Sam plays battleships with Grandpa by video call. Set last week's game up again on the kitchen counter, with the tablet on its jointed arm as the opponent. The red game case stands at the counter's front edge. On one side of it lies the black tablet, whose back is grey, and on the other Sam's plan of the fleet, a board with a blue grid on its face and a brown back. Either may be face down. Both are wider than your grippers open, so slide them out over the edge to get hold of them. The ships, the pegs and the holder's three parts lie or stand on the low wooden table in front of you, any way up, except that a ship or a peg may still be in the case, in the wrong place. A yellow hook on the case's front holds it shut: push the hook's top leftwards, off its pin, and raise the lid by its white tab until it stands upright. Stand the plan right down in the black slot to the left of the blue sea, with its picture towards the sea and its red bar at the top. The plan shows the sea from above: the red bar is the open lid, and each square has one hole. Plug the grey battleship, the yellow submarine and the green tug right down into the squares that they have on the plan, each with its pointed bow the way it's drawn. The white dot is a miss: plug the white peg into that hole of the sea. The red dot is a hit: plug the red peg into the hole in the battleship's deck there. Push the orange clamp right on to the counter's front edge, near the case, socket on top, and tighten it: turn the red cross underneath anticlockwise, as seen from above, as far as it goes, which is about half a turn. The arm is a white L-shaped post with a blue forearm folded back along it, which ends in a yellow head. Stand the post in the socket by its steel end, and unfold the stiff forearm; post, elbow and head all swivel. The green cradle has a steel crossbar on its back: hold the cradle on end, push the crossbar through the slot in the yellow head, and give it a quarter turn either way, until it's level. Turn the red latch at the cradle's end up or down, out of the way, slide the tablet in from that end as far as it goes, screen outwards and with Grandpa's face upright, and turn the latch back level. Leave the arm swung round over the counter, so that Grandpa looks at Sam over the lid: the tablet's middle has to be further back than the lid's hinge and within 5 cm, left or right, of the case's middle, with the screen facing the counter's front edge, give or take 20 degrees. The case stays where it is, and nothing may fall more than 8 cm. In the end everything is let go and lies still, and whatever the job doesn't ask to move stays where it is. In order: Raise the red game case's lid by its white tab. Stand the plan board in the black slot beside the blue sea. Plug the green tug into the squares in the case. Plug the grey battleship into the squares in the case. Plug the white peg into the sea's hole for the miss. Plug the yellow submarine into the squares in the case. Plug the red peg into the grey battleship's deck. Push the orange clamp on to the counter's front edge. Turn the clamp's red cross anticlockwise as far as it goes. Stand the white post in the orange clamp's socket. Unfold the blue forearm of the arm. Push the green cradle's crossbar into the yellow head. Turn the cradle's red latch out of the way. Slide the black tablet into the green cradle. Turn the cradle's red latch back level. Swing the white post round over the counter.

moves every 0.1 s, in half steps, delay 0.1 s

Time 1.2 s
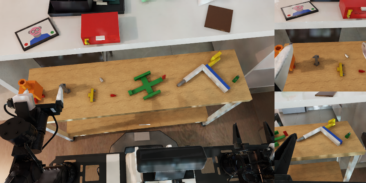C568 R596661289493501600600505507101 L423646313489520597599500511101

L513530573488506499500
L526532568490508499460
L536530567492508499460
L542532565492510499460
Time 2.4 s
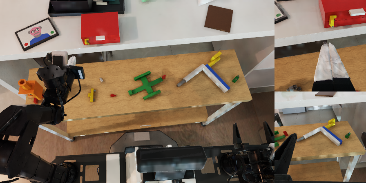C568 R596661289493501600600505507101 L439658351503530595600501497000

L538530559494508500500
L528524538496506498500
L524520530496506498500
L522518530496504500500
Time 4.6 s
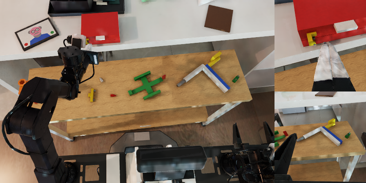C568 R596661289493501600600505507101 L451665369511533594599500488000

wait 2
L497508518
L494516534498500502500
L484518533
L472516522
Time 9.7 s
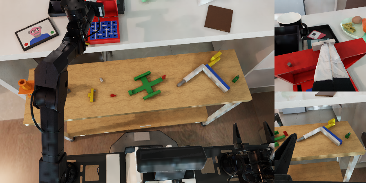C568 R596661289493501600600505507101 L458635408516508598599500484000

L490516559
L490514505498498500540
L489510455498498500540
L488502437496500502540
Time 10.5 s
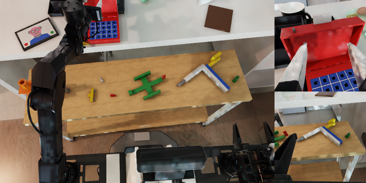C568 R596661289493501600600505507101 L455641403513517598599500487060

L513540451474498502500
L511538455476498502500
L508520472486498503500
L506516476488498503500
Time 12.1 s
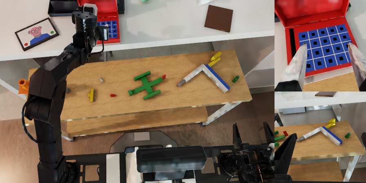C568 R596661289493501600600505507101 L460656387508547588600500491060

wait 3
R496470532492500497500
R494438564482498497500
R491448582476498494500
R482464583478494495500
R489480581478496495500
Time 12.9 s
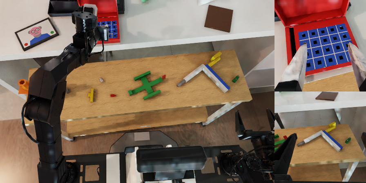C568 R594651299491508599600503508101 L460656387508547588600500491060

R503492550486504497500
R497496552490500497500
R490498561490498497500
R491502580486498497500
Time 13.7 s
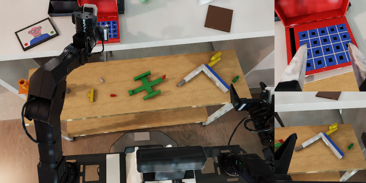C568 R592649321492522597600501508101 L460656387508547588600500491060

R491520549490498497500
R495522550493494487500
R498522560495490480500
R500526558493492484500
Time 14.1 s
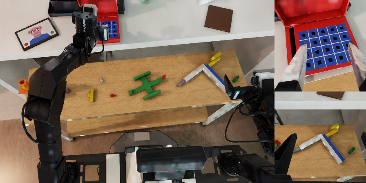C568 R590652332490527596599495512101 L460656387508547588600500491060

R505528550495492480500
R507526551498488470500
R510526557500486468500
R510530557498486468500
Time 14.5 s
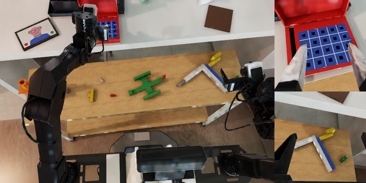C568 R591657342487530594595477520101 L460656387508547588600500491060

R510530557498488466500
R508530557498488466500
R508530557498486468500
R510530559498486468500
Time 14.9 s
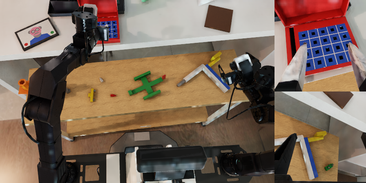C568 R592662352486534593584455529101 L460656387508547588600500491060

R510528559500486468500
R510530557500486466500
R510530557500486466500
R510528557498486468500
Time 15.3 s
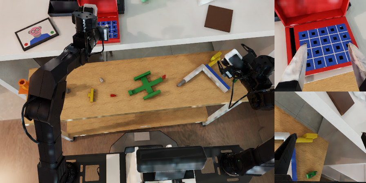C568 R594667363485537592567435537101 L460656387508547588600500491060

R508528557498486468500
R508530555498486466500
R508532555498486466500
R510532555498486468500
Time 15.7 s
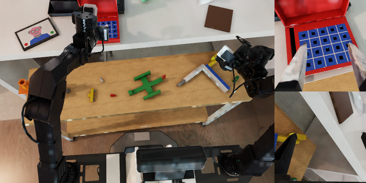C568 R595671373485540590545421542101 L460656387508547588600500491060

R510532555498486468500
R510532555498486468500
R511530551498488470500
R509526545498490474500
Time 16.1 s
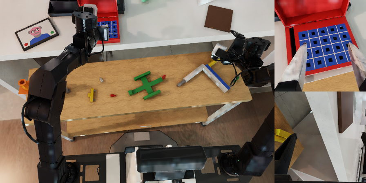C568 R596676383486543589520413546101 L460656387508547588600500491060

R508520537499492480500
R507512520499496488500
R507512516499498490500
R507510516501496488500
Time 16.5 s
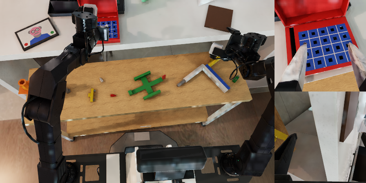C568 R597680389486546588507412547101 L460656387508547588600500491060

R505510518501496490500
R505512516499498492500
R505510514499498490500
R505508514499496490500
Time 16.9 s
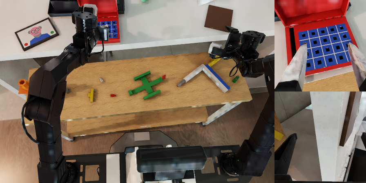C568 R598681392487546588499411546101 L460656387508547588600500491060

R505508514499496490500
R503506510
R504504504
R502504500
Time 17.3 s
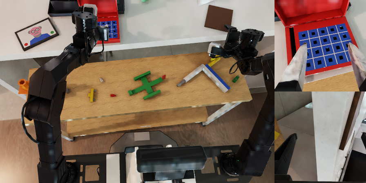C568 R598682394488547587494412546101 L460656387508547588600500491060

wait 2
R501506522
R497508544
R497512552
R495514544
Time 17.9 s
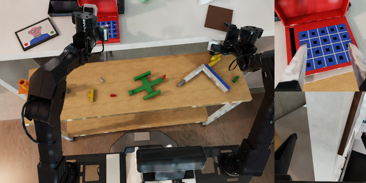C568 R599682399489547588494412546101 L460656387508547588600500491060

R494512536
R493516522
R495520510
R496522504
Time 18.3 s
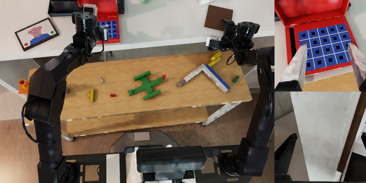C568 R598685405489547587493412547101 L460656387508547588600500491060

R496512502
R496512500
R496518500
R496524498
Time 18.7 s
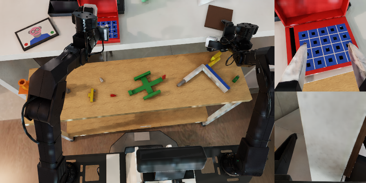C568 R598686406489546588493411546101 L460656387508547588600500491060

R496526498
R496526496
R496524494
R497524492494500502500
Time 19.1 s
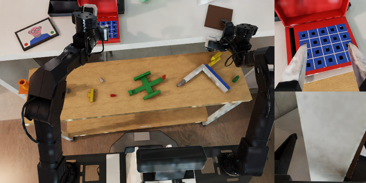C568 R598686406489544589493410544101 L460656387508547588600500491060

R497524492494500502500
R497524492494500502500
R497524492492500501500
R497522492492500501500
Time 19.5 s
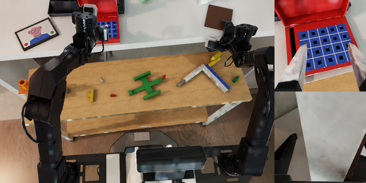C568 R598686406489544589493410543101 L460656387508547588600500491060

R496522494494500502500
R496520494494500500500
R498520494494500500500
R498518494
R496518494
R498518494
R498518494
R498518494
R498518494
R498518494
R498518494
R498518494
R498518494
R499518480
R500518464
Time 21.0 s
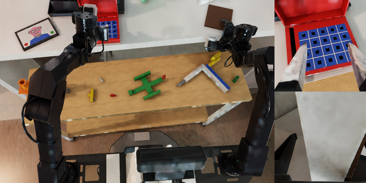C568 R598687406489543589494410543102 L460656387508547588600500491060

R503518452494500500500
R505518450492500499500
R506516466492500501500
R508516470494500500500
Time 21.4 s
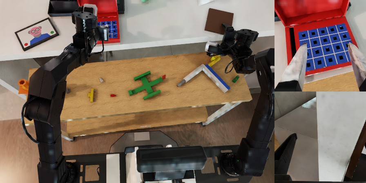C568 R598687400489543589494410543102 L460656387508547588600500491060

R508518468
R508518466494500500500
R508518474492500501500
R507518478492500501500
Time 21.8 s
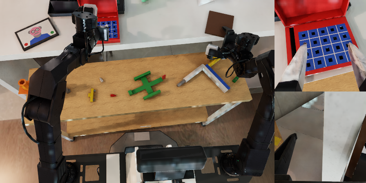C568 R598687396488543590494410543102 L460656387508547588600500491060

R509518479494502500500
R510518475494502500500
R510518475494500500500
R510518475492500499500
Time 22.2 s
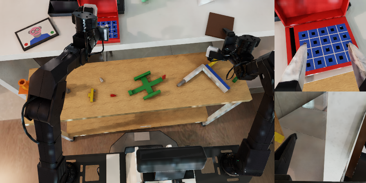C568 R598687394488543590494410542102 L460656387508547588600500491060

R511518481492502499500
R509518485492502499500
R509518489494502500500
R509518491494502500500
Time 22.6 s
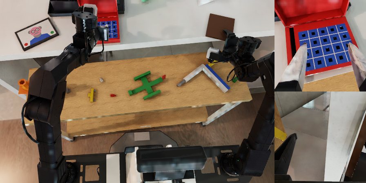C568 R598687392488543589494410543102 L460656387508547588600500491060

R509518491494502500500
R509518491494502500500
R509518491494502500500
R509518493492502499500
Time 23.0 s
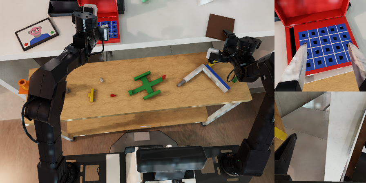C568 R598687392488543590494410542102 L460656387508547588600500491060

R509518493492502499500
R509518493492502499500
R509518493494502500500
R509518493494502500500
R509518493492502499500
R509518493494502500500
R508502495494502500500
R508486499494502500500
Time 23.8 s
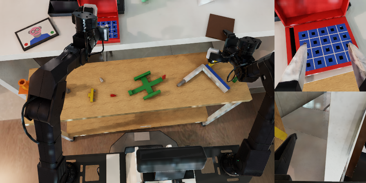C568 R598687392488543589494410543102 L460656387508547588600500491060

R508472501494502500500
R508460507
R507462509
R507464511508502501500
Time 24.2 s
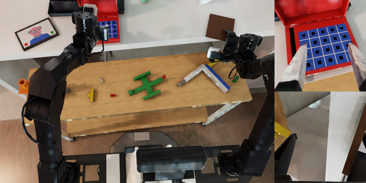C568 R598686391488550586494413549102 L460656387508547588600500491060

R507466511510502501500
R507466511510500499500
R507466511510500499500
R507466511510502499500
R507466513510502499500
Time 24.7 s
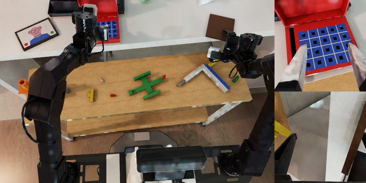C568 R598686390488550585494414550102 L460656387508547588600500491060

R505472510508500499500
R503476508508500501500
R502484506
R500492504
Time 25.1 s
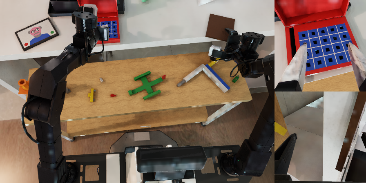C568 R599684391489549587494413548102 L460656387508547588600500491060

R500496502
R500496502
hold
hold
hold
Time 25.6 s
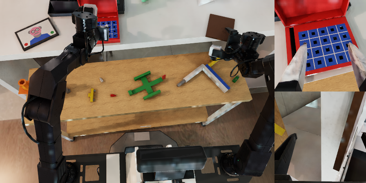C568 R599683391488548587494412547102 L460656387508547588600500491060

hold
R504496470
R506494440
R509494432
R511494431
R513494427502500502500
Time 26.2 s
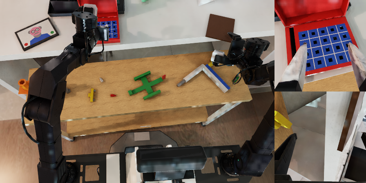C568 R600682382488547587495412547102 L460656387508547588600500491060

R512496435
R528498472507494513460
R540500505516488523460
R557504518520488525460
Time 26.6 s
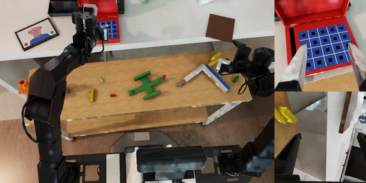C568 R603678374481540590498409541078 L460656387508547588600500491060

R553512518518484523465
R543506517519478519477
R537502516519476515491
R525502516519472509500
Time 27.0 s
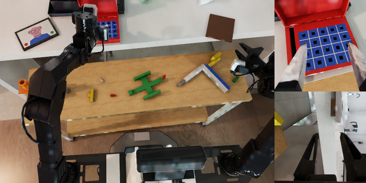C568 R611677377462522590507404527035 L460656387508547588600500491060

R515504517518470505500
R505506518518470503500
R497504520518468499500
R489506519516468497500
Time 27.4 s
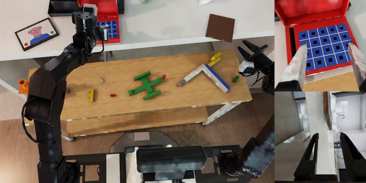C568 R613676380442509581506401515035 L460656387508547588600500491060

R487508519514472497500
R487510515508480499500
R487512511506486498500
R485508509506486498500
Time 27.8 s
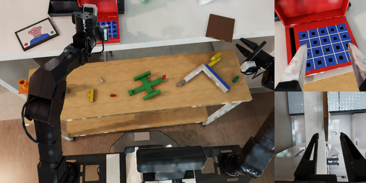C568 R611676383429503571502400506035 L460656387508547588600500491060

R483508509506486496500
R481508509506486496500
R479508509506484498500
R486510505502490500500
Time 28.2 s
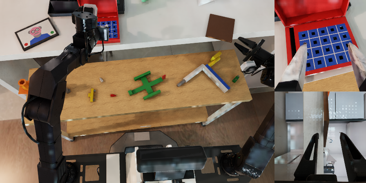C568 R609676384423501564499400500035 L460656387508547588600500491060

R492510503
R494506500
R494504500
R494504500
R494504500
R494504500
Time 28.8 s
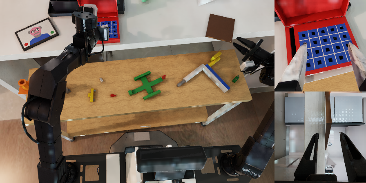C568 R608676385422500562499400499035 L460656387508547588600500491060

R496504500
hold
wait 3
R485498511500502500500
R469496520500506500500
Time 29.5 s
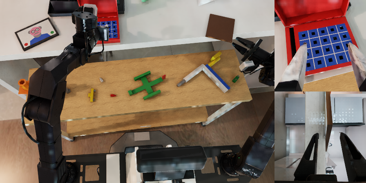C568 R607677385422500562499400500035 L460656387508547588600500491060

R458496523
R462496522
R473496520
R478496523
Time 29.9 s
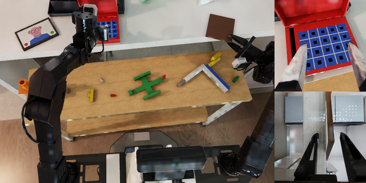C568 R600676389423500563499400500035 L460656387508547588600500491060

R487498515500502500465
R495500508500502500465
R502500502500502500479
R502500502500500500493
